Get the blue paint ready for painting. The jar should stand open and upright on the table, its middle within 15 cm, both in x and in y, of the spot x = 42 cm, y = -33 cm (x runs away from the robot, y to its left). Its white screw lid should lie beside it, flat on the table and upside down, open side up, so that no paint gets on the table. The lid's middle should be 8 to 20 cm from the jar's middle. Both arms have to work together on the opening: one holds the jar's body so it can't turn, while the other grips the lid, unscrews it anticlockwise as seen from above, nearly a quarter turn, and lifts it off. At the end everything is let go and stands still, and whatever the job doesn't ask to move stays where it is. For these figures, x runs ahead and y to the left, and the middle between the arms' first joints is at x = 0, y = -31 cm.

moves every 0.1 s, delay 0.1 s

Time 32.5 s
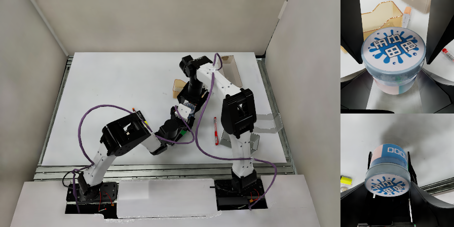C560 R525712382499600498585499448066 L527721385553506584585501447064

R501499498500466499490
R501499498500467499490
R501499498501467500490
R500499498501467500490
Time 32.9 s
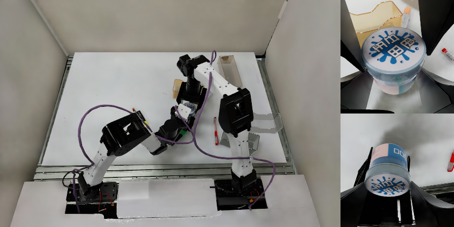C560 R526712382500600497598500479066 L527721385553506584584501446064

R500499498501467500490
R500499498500467500490
R500500498500467499490
R500496498500475499490
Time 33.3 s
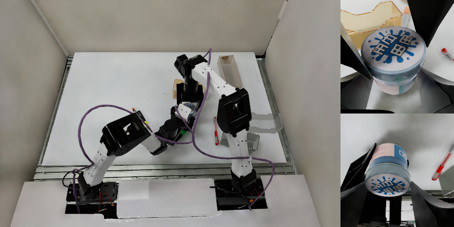C560 R526712382500600498600501504066 L527721385554506584584501446064

R500493498500484500490
R500489498500491500490
R500486498500495500490
R500487497500497500490
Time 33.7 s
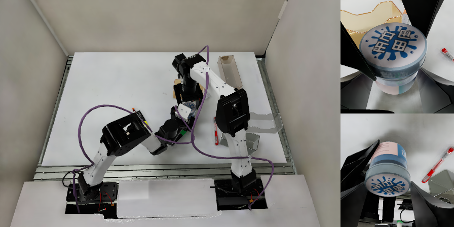C560 R526710382500600498598501520066 L527721385554506584584501446064

R500489497
R500494496
R501496496
R501498496
